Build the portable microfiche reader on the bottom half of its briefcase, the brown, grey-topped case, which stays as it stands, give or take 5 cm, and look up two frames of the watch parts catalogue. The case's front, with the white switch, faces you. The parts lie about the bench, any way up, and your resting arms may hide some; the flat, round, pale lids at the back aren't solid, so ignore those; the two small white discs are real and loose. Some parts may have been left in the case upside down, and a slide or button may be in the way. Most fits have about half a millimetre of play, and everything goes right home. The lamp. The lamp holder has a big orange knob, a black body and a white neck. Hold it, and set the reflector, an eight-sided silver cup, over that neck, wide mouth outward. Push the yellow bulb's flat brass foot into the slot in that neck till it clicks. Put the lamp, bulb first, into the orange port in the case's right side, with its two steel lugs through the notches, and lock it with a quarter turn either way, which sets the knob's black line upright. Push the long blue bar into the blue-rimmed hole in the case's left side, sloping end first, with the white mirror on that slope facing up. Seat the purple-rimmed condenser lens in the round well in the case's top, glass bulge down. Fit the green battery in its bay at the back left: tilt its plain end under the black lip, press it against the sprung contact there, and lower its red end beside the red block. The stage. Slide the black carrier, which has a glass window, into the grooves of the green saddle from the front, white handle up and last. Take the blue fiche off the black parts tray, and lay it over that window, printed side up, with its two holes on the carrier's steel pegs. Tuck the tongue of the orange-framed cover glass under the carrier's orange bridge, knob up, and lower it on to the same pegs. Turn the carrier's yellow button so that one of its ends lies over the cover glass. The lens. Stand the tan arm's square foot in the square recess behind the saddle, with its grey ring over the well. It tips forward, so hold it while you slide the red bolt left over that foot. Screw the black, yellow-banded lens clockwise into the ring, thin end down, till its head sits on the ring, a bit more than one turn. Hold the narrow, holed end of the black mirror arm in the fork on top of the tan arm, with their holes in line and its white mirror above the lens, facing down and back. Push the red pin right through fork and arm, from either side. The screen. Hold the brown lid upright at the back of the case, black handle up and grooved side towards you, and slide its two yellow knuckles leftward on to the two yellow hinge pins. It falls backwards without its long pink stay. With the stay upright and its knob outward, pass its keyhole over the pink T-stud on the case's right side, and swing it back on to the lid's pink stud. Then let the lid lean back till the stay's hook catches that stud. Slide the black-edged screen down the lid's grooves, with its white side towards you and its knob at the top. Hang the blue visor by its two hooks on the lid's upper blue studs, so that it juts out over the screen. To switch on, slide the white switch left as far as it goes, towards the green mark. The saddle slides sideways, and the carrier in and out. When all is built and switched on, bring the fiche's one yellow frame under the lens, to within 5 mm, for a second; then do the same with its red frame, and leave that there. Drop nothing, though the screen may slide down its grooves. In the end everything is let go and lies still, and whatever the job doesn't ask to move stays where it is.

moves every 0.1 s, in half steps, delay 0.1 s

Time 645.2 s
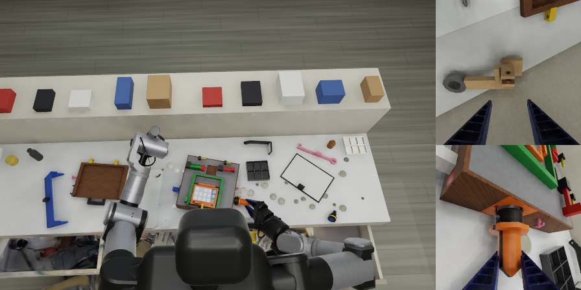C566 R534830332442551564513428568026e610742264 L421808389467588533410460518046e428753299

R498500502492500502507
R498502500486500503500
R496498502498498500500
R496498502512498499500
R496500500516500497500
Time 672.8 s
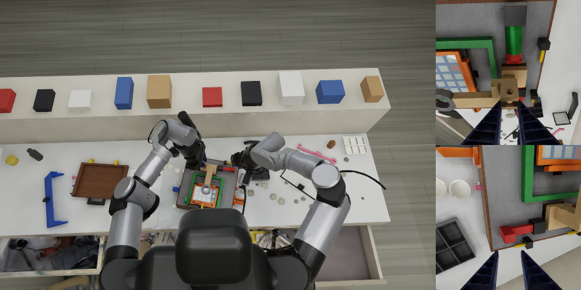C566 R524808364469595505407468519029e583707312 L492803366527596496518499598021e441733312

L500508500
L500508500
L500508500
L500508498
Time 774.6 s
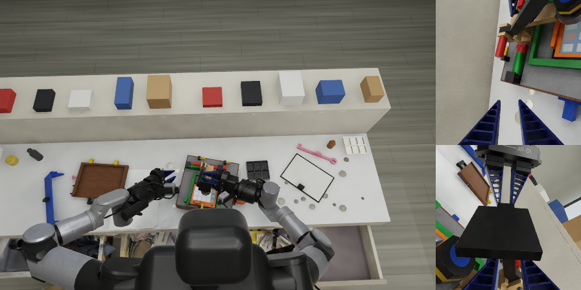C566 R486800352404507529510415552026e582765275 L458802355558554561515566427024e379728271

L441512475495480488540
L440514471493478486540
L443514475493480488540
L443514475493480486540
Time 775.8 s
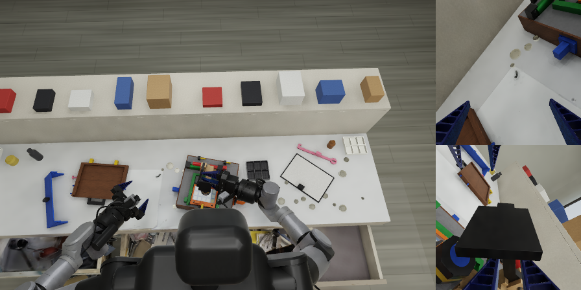C566 R486800352404507529510415552026e582765275 L422810339541549577565544438100e378734233

L441514475495478488500
L435516472493478486500
L439514475493480486500
L439514475495478488500
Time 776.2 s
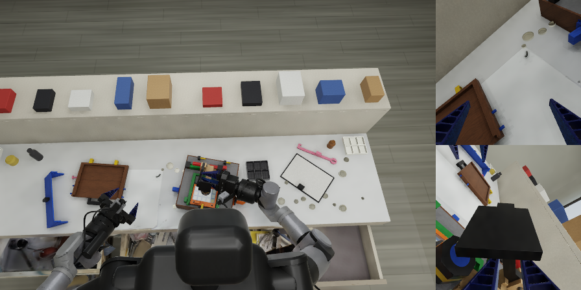C566 R486800352404507529510415552026e582765275 L409812334533548581578535447100e380734225

L437514472495476486500
L441514475493478486500
L439514477493480488500
L435514474493478486500
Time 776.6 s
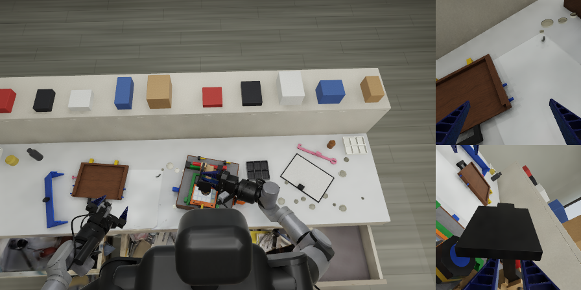C566 R486800352404507529510415552026e582765275 L397815329525549583588524459100e382734221

L439514475495480488500
L441514473495480488500
L435514472493476486500
L439514475493478488500
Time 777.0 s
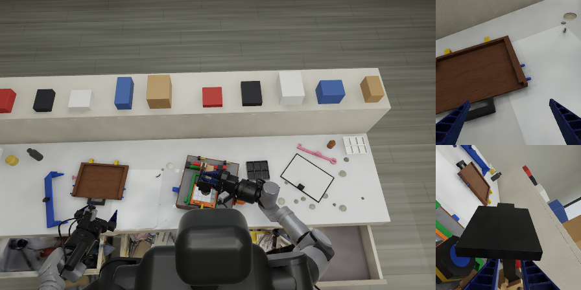C566 R486800352404507529510415552026e582765275 L384818324517551584595513473100e382732219

L443516477495480488500
L445518479495482488500
L451518481495484490500
L467512488496488494500e502506500
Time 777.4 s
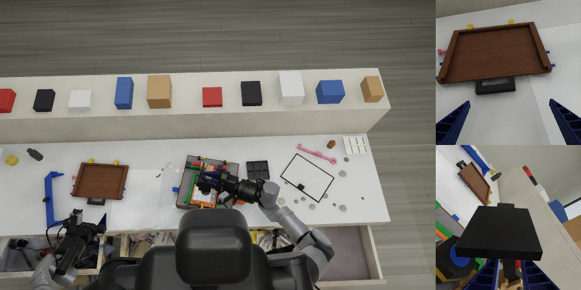C566 R486800352404507529510415552026e582765275 L373821320509553584599503487100e382732219

L484516501498494496500e504516504
L491520512
L497520512
L500518508498498498500
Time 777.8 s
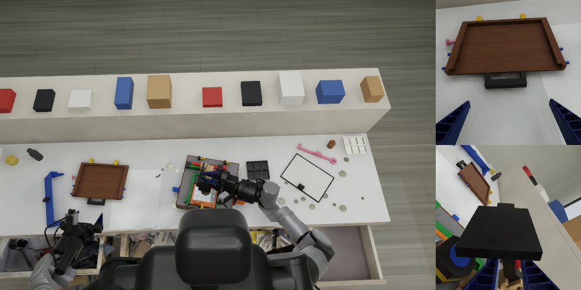C566 R486800352404507529510415552026e582765275 L369824320507554584600501491100e382734220

L500514506
L500512504
L500510504
L500510504
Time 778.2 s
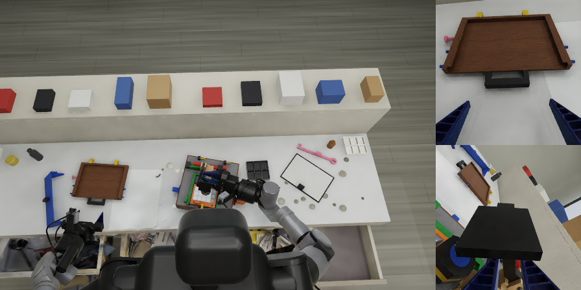C566 R486800352404507529510415552026e582765275 L368826321507554584600500492100e382736222

L500510504
L502510502500498498500
L502506502
L502504500
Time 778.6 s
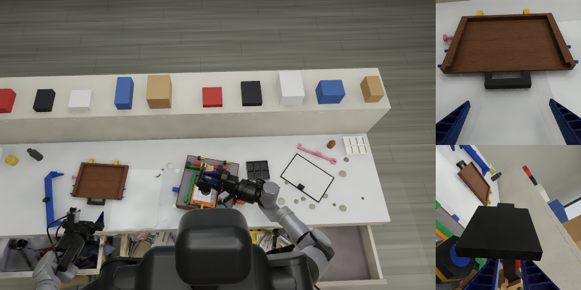C566 R486800352404507529510415552026e582765275 L368828322506554584600500493100e382738224

hold
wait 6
L500504504
L500506506
L500506508
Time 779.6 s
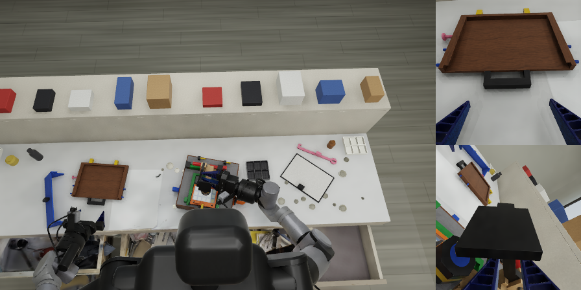C566 R486800352404507529510415552026e582765275 L368829323506554584600499493100e382738224

L500506508
L500506508
L500506508
L500506508
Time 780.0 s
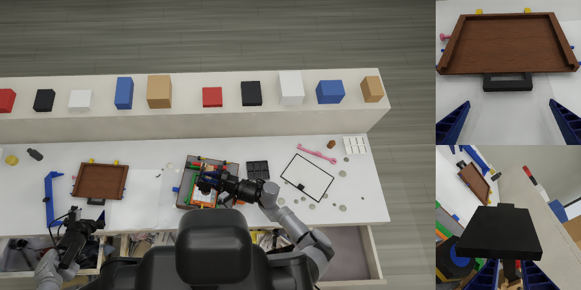C566 R486800352404507529510415552026e582765275 L368830325506554584600499493100e382740226

L500506508
L500504506
L500504506
L500506506
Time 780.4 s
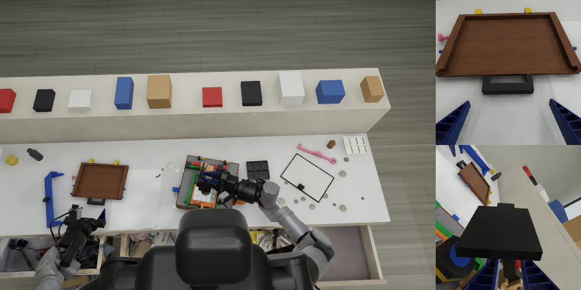C566 R486800352404507529510415552026e582765275 L368831326506554584600499493100e382741227

L502506508
L502506508
L500506508
L500506508
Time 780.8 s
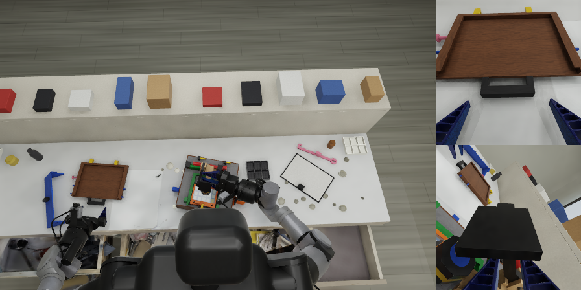C566 R486800352404507529510415552026e582765275 L368832328506554584600499493100e383742229

L500504508
L500502504
L500504504
L502506508
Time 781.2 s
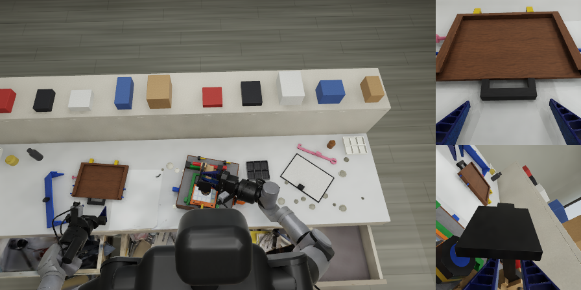C566 R486800352404507529510415552026e582765275 L368833329506554584600499493100e383743230

L501506510
L500504508
L500506508
L502504506
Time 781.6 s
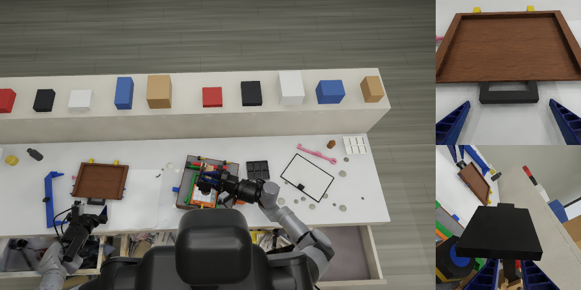C566 R486800352404507529510415552026e582765275 L368834331506554584600499493100e383744232

L502502506
L502504506
L502504508
L502506508
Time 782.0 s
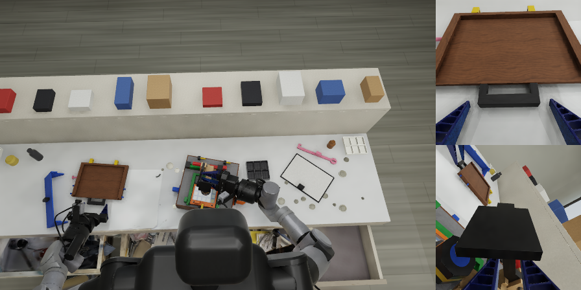C566 R486800352404507529510415552026e582765275 L368835332506554584600499493100e383745233

L502504506
hold
hold
hold
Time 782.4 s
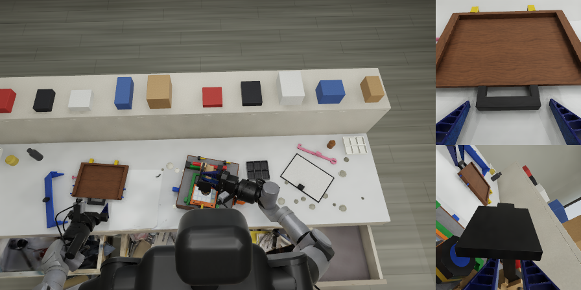C566 R486800352404507529510415552026e582765275 L368836333506554584600499493100e383746234

hold
L500500500500500500460
L500500500500500500460
L500500500500500500460
L500500502500500500460
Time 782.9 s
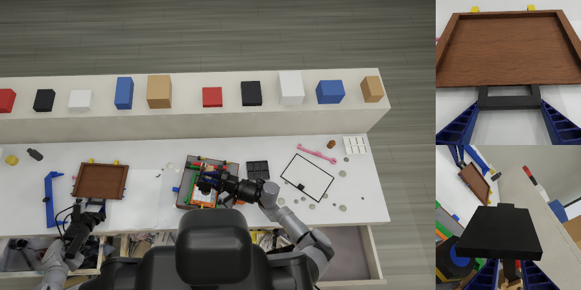C566 R486800352404507529510415552026e582765275 L368836333506554584600499493075e383746234

L500500502500500500460
L500500500500500500460
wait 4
R525498491
R549496485
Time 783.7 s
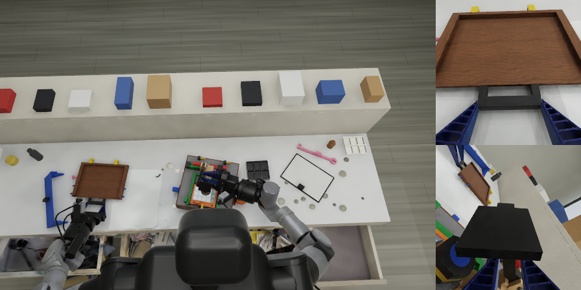C566 R486800352404507529510415552026e582765275 L368836333506554584600499493076e383746234

R567500488509496490500
R568500494517492483500
R560500503523488477500
R548504507525486475500
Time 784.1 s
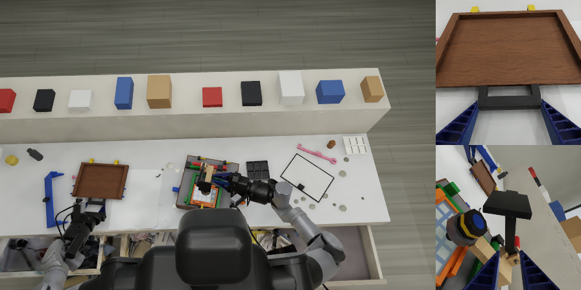C566 R499800349404512525500411546026e590761273 L368836333506554584600499493076e383746234

R541502514525486475500
R541506514526488473500
R541506512526486473500
R539504510525484475500
